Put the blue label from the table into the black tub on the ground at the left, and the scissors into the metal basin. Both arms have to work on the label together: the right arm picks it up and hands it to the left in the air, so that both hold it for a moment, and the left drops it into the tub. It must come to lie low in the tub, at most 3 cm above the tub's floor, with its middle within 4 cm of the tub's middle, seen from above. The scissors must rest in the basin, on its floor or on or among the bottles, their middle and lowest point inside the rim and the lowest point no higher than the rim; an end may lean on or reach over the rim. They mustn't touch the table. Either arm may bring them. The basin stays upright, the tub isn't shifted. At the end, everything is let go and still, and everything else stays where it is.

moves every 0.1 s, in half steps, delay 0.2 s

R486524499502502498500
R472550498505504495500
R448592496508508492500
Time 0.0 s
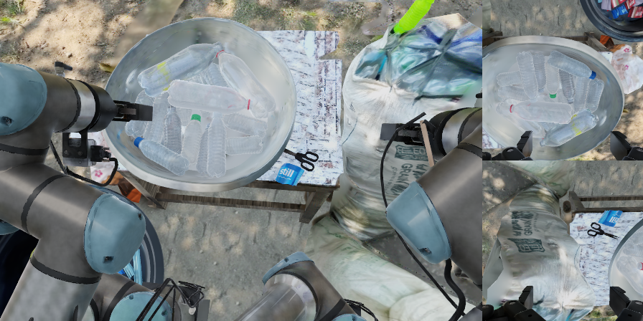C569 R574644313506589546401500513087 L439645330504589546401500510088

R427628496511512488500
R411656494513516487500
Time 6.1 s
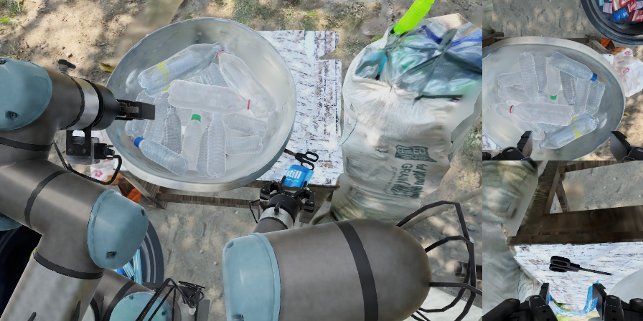C569 R531719318533562571406515530054 L442647331504591542400502506088

R416374534500420508490 L628586550433438479500
R393394556503412513490 L635592553429434478500
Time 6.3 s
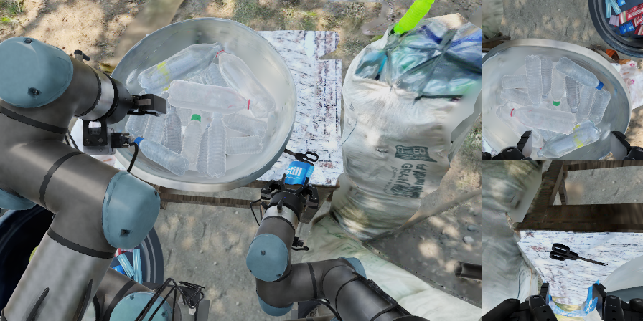C569 R529710318525563573403516519054 L448651333504594533400505496088

R377408570506406518490 L639594554427432477500
R369422581506404520490 L641594555427432477500
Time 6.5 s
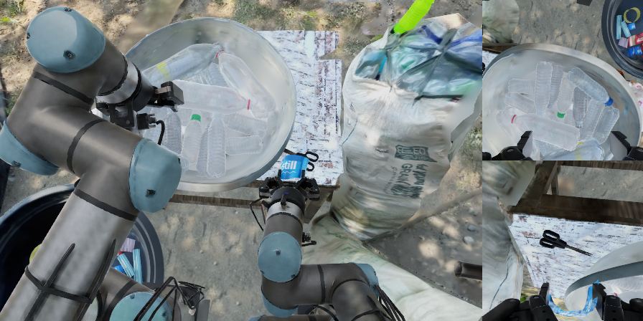C569 R524703320511564576401514502054 L455656336505598519402509482088

R363432586507404522490 L643594557427432477500
R368442585505410522490 L634588553431436478500
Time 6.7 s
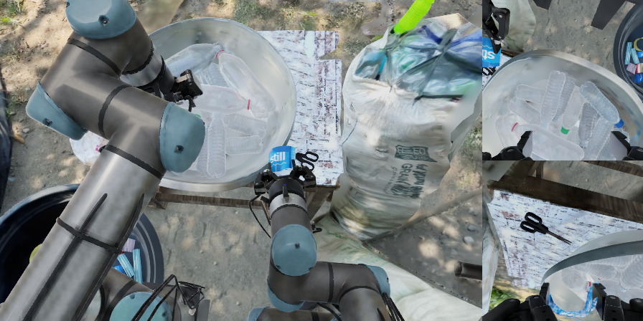C569 R516698325493564577402510483054 L464662340508600505406509467088

R375452580505414522490 L624582551437440479500
R397462567504430517490 L601566542448452484500
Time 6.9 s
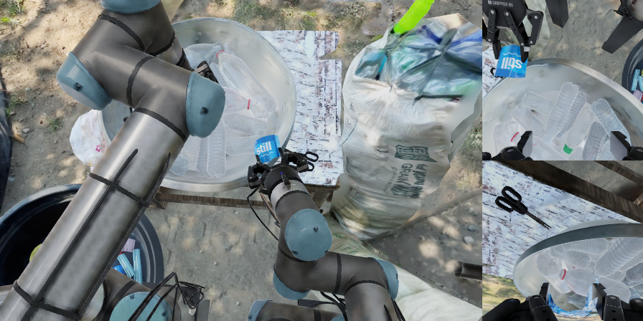C569 R507695330475562574407506463053 L473668343513599492412508453088

R418470555505444515490 L578552534458462488500
R444480537504462511490 L552534522471474491500
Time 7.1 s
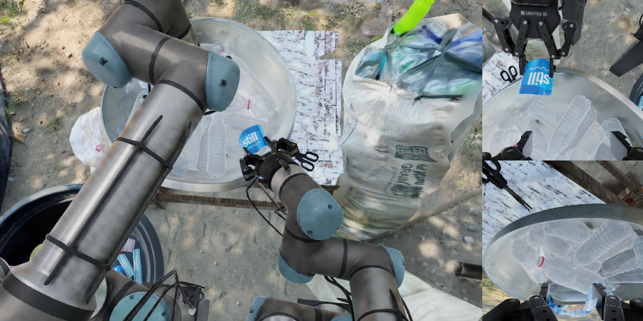C569 R500692335460560569415503448053 L480672346519596481419505442088

R466488523503476507490 L532522513482484496500
R483494512502488502490 L517512508490492498500
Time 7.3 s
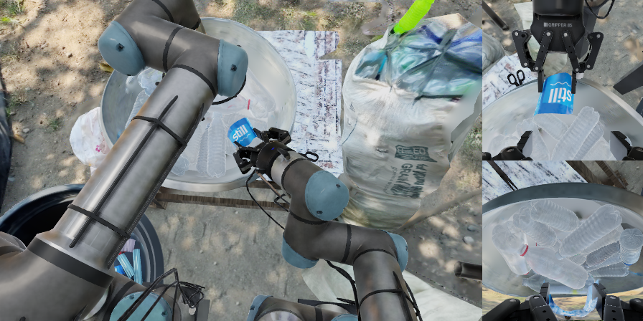C569 R495690338450558564421501439053 L484675348523594475423501436088

R492498506500494502490 L507506504
R497498503 L503502503
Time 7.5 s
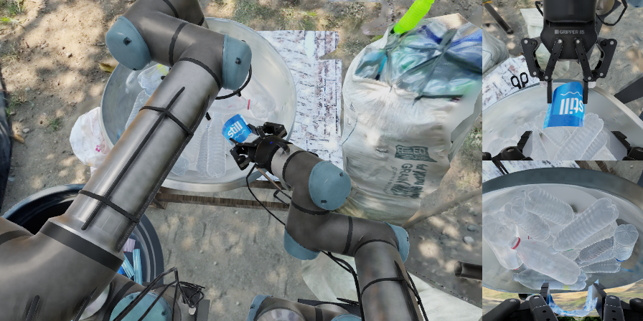C569 R494690339447557563424500435053 L486677348524593472425500434088

R498500502
hold
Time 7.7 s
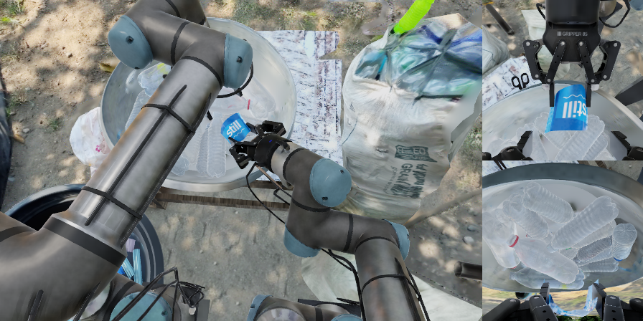C569 R493689339446557562424500435053 L486677348525593472425500433088

hold
hold
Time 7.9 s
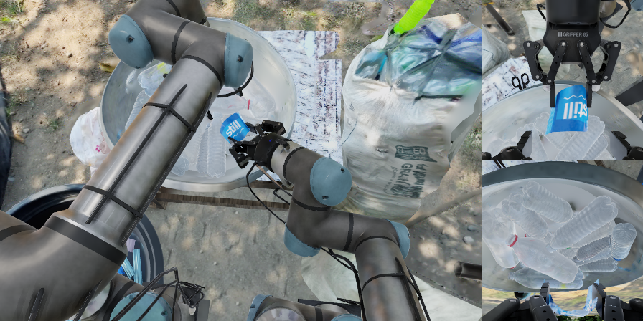C569 R493689340446557562425499434053 L486677349525593472426499433088

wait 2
L504524493503494495500
L509548486504490491500
L515566481504488491500
L519574478504488491500
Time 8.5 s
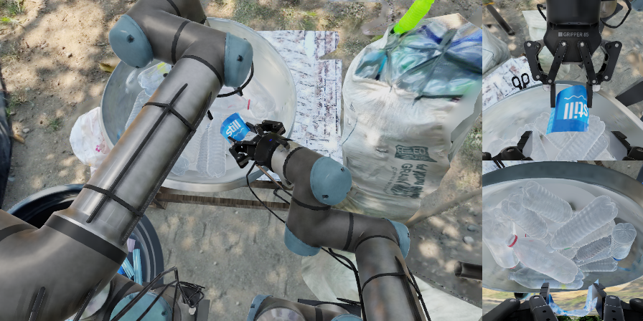C569 R493690340446557562424499434053 L487678348526593472426500432088

L519572478502492492500
L521566478501494494500
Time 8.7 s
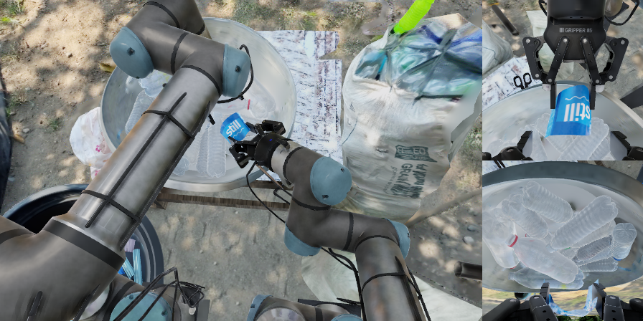C569 R493689340446557562424499435053 L487683347529592474428502430088

L518548484501498496460
L513532489500498498460
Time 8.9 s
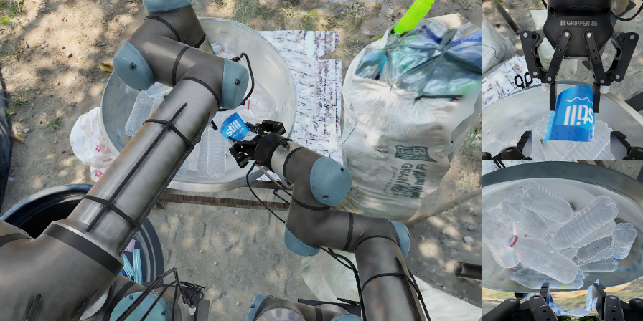C569 R493690340446557562424499435053 L489687346530592475430504429088

L508518494500500500460
L505510495
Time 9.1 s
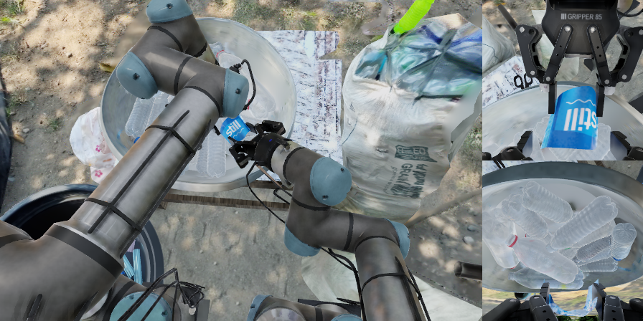C569 R493690340446557562424499435053 L490690345531592475430504429088

L503506497500500500460
L503504497500500500460
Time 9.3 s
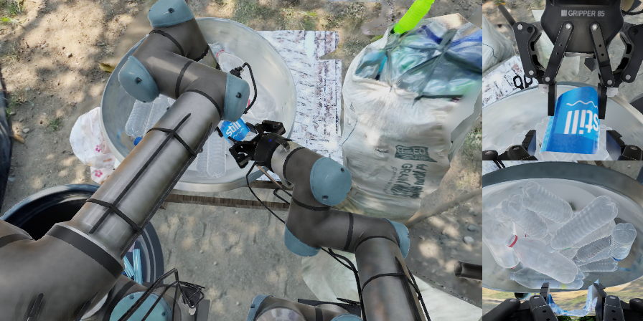C569 R493690340446557562424499435053 L490691345531592475430504429065

L502502498500500500460
L502502498500500500460
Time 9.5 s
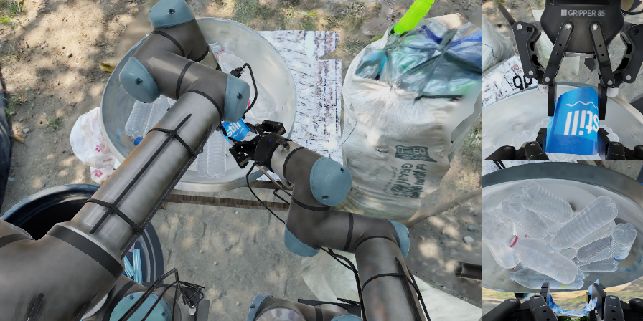C569 R493690340446557562424499435053 L490691345531592475430504429058

L502500498500500500460
hold
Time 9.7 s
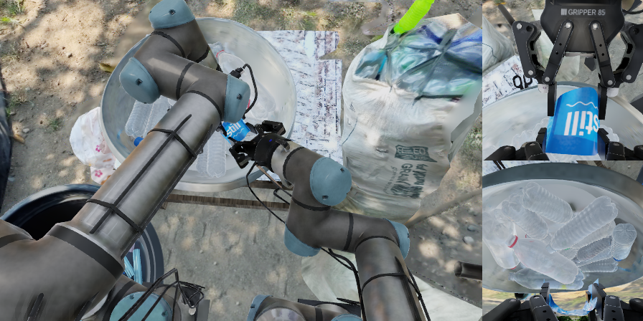C569 R493690340446557562424499435053 L490691345531592475430504429058

R500498500500500500535
R500498500500500500535
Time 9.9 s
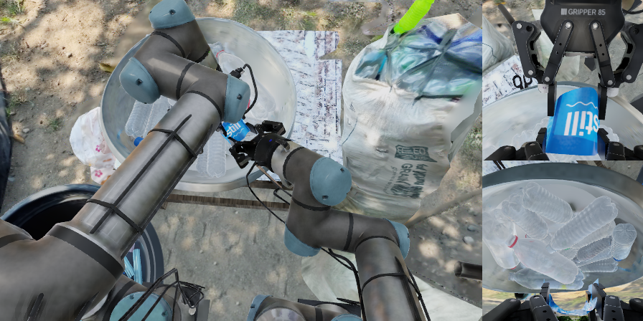C569 R493690340446557562424499435053 L490691345531592475430504429058

R500498498500500500535
R500496498502500500535
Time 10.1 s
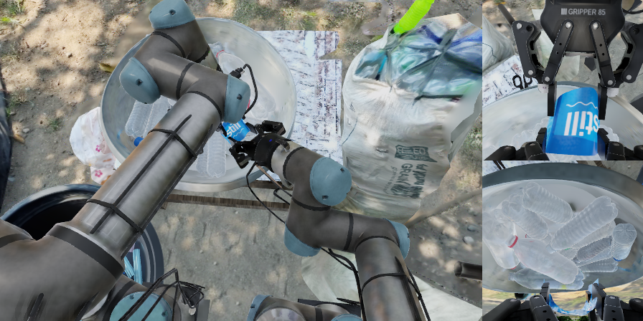C569 R493690340446557562424499435053 L490691345531592475430504429058

R500498498500500500530
R502498498500500500515
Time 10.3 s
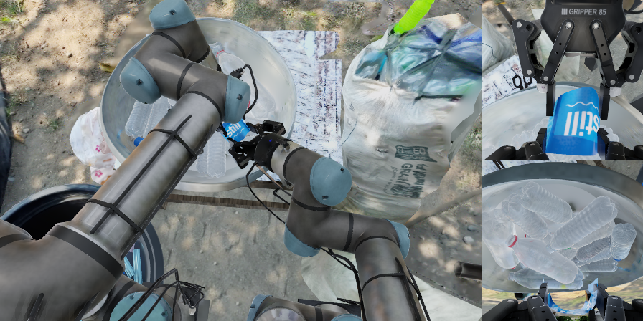C569 R493689339446557562424499435073 L490691345531592475430504429058

R513488487 L481494520
R522478474 L462490543
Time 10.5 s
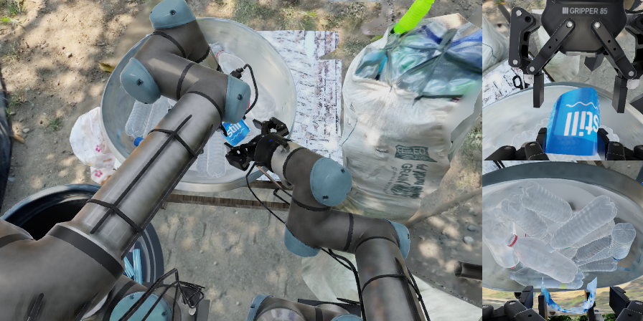C569 R493689339446557562424500434087 L490691345531592475430504429058

R539472464495508503500 L422486562
R553470457492518506500 L387484575502498500490
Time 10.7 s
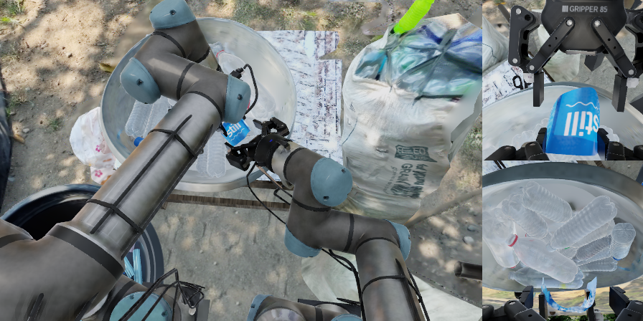C569 R494688339446557562424500434087 L490691346531592475430504429058

R557486466485534513500 L347492543502496502490
R559502476480548518500 L318500508503492505490
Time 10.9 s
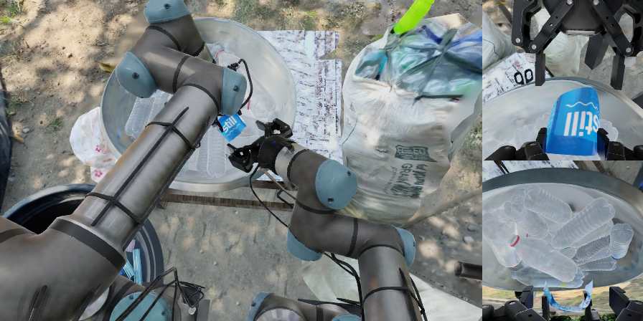C569 R496686336447557562423499436087 L485690350531592475430504429058

R556518488473558520500 L298508468503490505490
R556528496470564524500 L288512439503490507490
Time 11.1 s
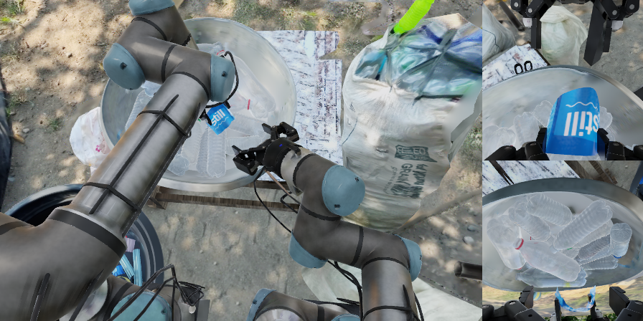C569 R500685334450558564419495442087 L475690353531592476431504428058

R555534500469566526500 L282516422503488507490
R553536500469568526500 L280518411503488507490
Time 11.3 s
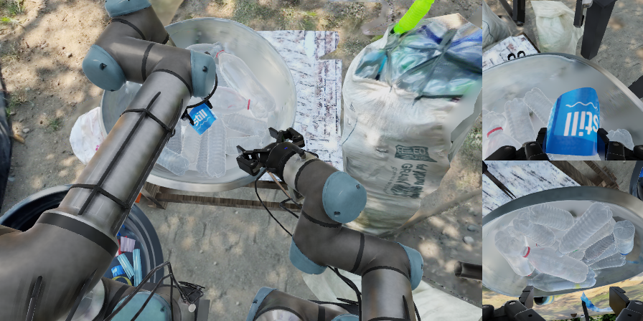C569 R503687334455560567413488453087 L463690351531592477432504426057

R553538502469570526500 L281522407503488507490
R553538502469570526500 L282524403503488507490
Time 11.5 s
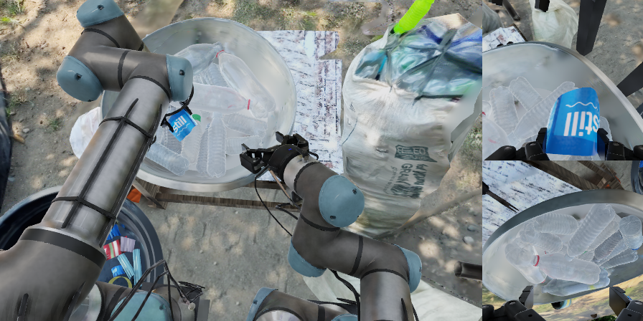C569 R507689334462562568408480466087 L450691346530593478434504425057

R553538502469570526500 L285530400503488507490
R553538502469570526500 L285536398503488507490
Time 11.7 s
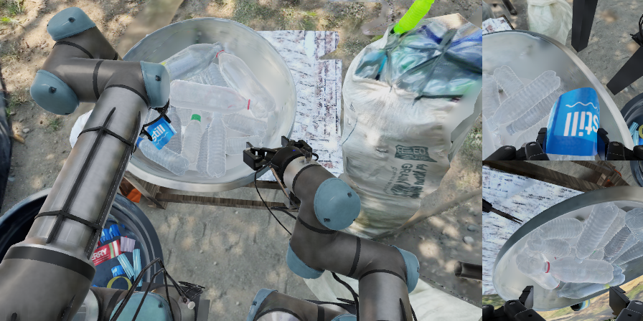C569 R510691334468565569405473482087 L437692340529594480436503423057

R553538502469570526500 L291546393503488507490
R555536502469570526500 L293554389503488507490
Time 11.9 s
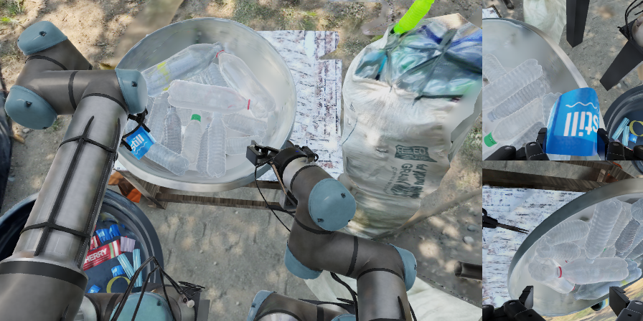C569 R513694334475568569405468497087 L424694335528594481438503422057

R553538502469570528500 L300566387503488507490
R553538502469570528500 L303574385503486507490
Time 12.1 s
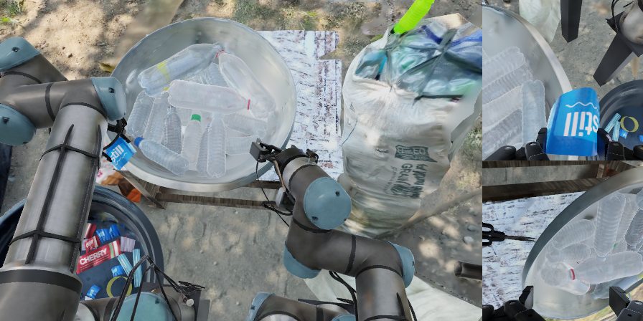C569 R516696334481571568408463513087 L411697328527594482440502420057

R553538502469570528500 L309586383503486507490
R551538503468570525500 L314596380503486507490
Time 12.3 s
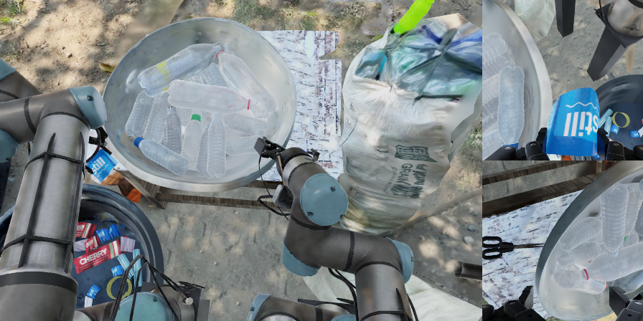C569 R520698334487574565413459529087 L399701322527595484442502419057

R551538503468570525500 L323606377503488507490
R549538503468570525500 L330614375503488507490
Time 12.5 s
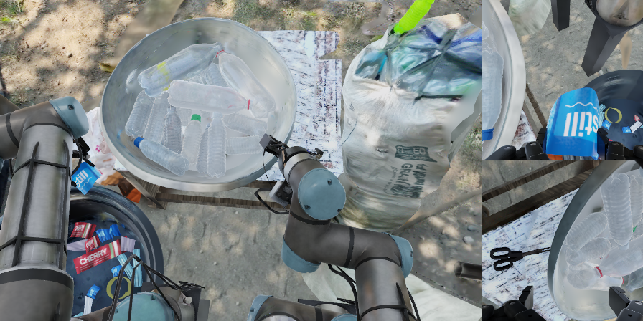C569 R522700334490577563419457540087 L391705317526595485444502417057

R549540503469570526500 L338624373501488506490
R549540503469572526500 L345632372501488506490
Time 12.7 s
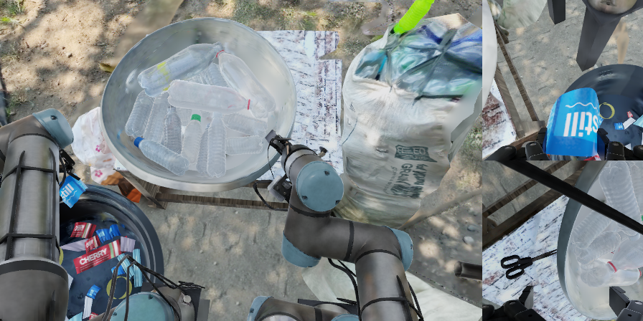C569 R526703334496582557431456558087 L377712308525596486446502416057

R547540502469572526500 L351638370501488506490
R546540504468572525500 L356642369501488506490
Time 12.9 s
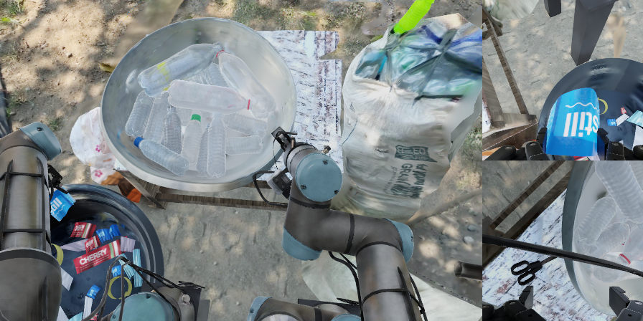C569 R529705334499585552443457570087 L367720301524596487449501414057

R544542504468570525500 L360648369501488506490
R542542505468570525500 L361650370501488506490
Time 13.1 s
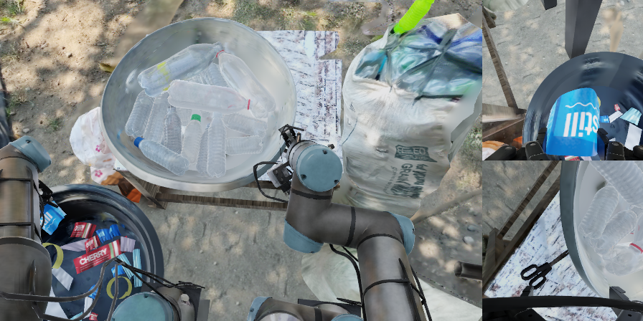C569 R531708334502589546456459580087 L358728293523597488451501413057

R539544507468570525500 L370660378501488506490
R537546508468570525500 L377670384501490504490
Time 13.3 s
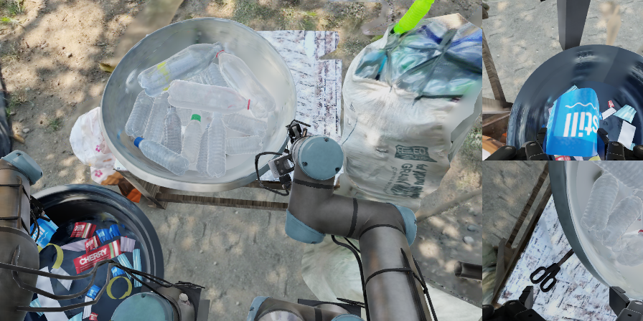C569 R534710334503592540471463588087 L350737286522597489453501412057

R533548510468570525500 L391684395501490504490
R528552511468570525500 L402698406501492504490
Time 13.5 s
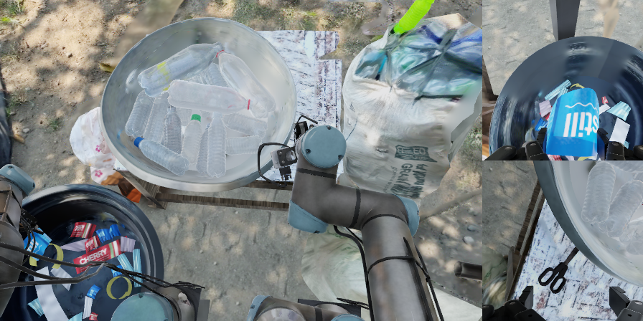C569 R536713335503594533486468594087 L342746279521597490455500411057

R522554513466570525500 L421710424501494504490
R517556516466570525500 L436720438501494504490
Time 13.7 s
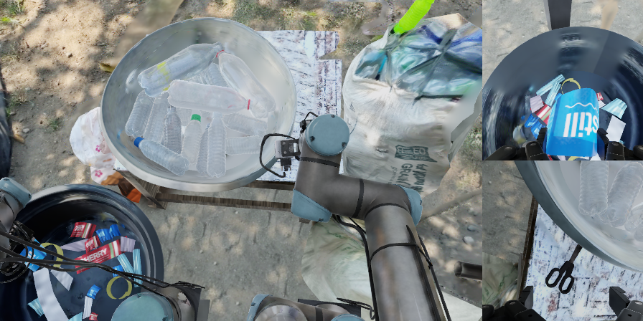C569 R538715335503596528498472596087 L337755274521597490456500410057

R512558519466566525500 L457728455
R507562522468562523500 L472734469
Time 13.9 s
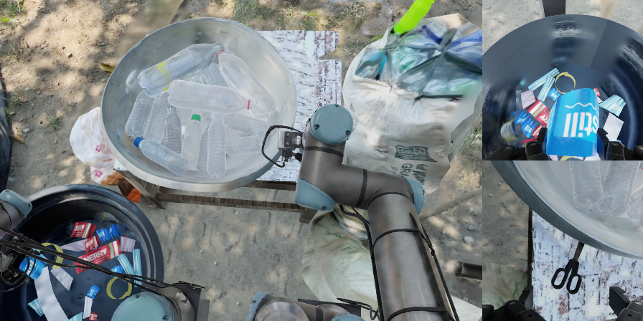C569 R539719336501598519517481597087 L331770268520598491458500409057

R511570523473550519500 L484738480
R517578524480538516500 L492740488
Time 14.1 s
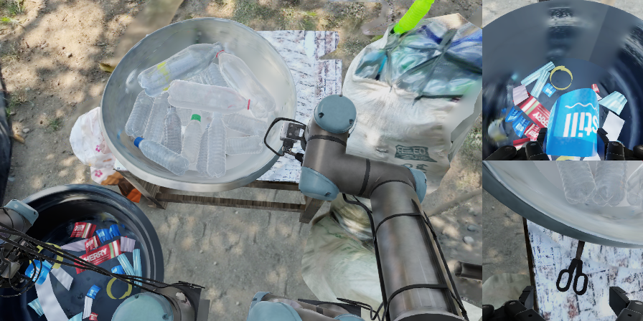C569 R540722337498599512531489595087 L328784266519598491459500409057

R523584524488526509500 L498740491
R528588523492516506500 L501740494
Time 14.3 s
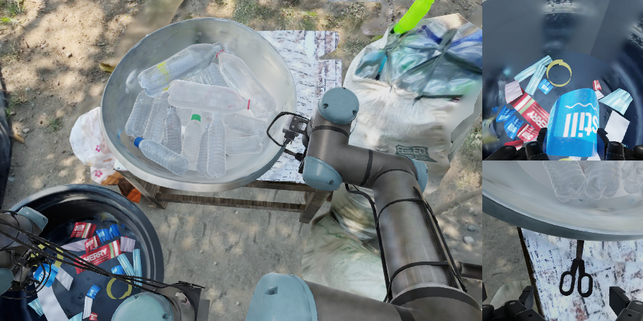C569 R541727338495600507541496591087 L327798265519598492459500409057

R527580518495508503500 L501740494
R521570515 L503738497
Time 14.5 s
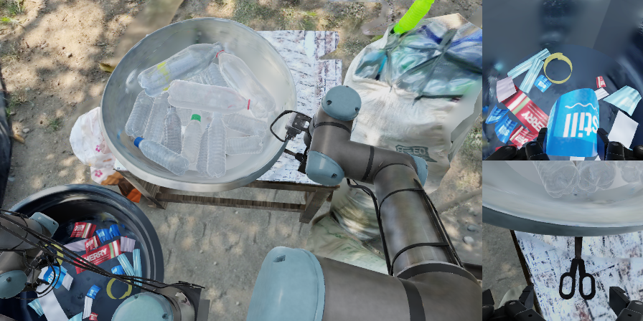C569 R542732340493600505545499589087 L327812265519598492459500409057

R515562507 L503718497
R509554504 L503698497
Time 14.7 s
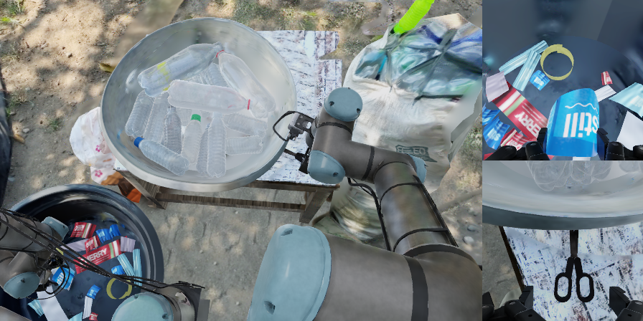C569 R544736341492600504546500589087 L327826265519598492459500409057

R505550503 L503668497
R502546502 L503644497
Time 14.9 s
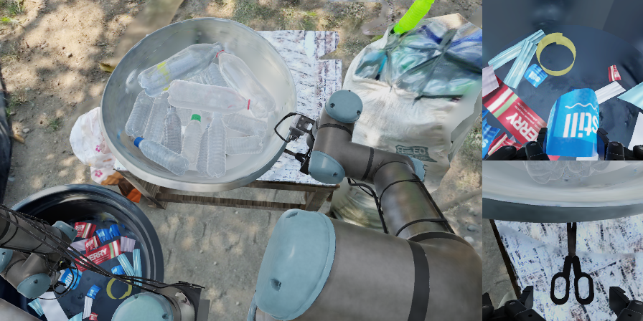C569 R545740341492600504546500589087 L327839265519598492459500409057

R502534500 L503620497
R500524500 L501602496
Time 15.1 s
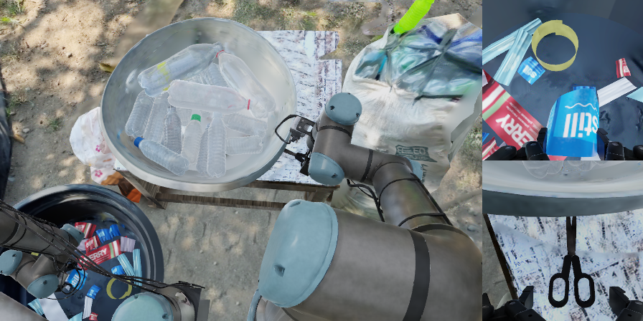C569 R545742341492600504546500589087 L327849265519598492459500409057

R500514500 L501574496
R500508500 L501548496
